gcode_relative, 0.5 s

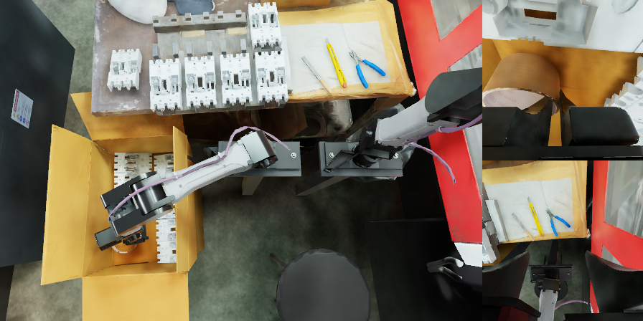R 274 -187 306, 46 0 -89, 0 -100 0, 87. L -231 557 -300, -4 24 -97, 16 -96 -24, 9. Camera -187 218 795, 22 -3 -98, -1 -100 3

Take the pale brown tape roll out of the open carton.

T2 G91 G1 X0.8 Y-16.2 Z59.2 A-0.1 B0.1 C0.3 S0.0
